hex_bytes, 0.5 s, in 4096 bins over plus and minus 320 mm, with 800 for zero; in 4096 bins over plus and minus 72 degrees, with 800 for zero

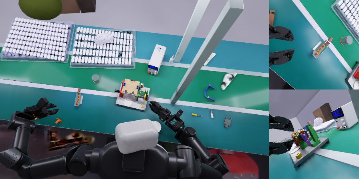R 118 1263 338, -67 26 69, -15 87 -48, 23. L -590 1273 307, 32 87 38, 66 8 -75, 25. Camera 1389, 0 94 34, 100 0 0

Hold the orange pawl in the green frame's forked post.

800800800800800800BF25639417FD7D480A754B83
